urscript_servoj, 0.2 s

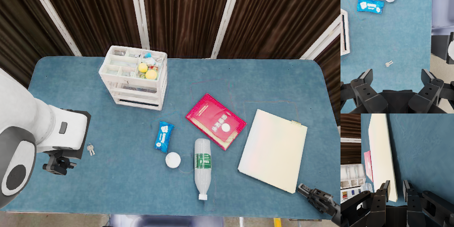R joints 41 -70 -122 -138 -15 137 -69, 305 -505 27, 59 65 -47, -32 -35 -88, 24. L joints 1 -41 -1 -152 -1 112 46, 335 249 331, 2 0 -100, -100 0 -2, 85. Camera 237 -5 864, 37 3 -93, 9 -100 0
servoj([0.7117, -1.2265, -2.1361, -2.4130, -0.2687, 2.3828, -1.1993]) # right
rq_move(183) # right
servoj([0.0178, -0.7194, -0.0165, -2.6567, -0.0147, 1.9580, 0.7953]) # left
rq_move(0) # left

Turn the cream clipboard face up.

servoj([0.7113, -1.2285, -2.1361, -2.4114, -0.2695, 2.3807, -1.2008]) # right
rq_move(182) # right
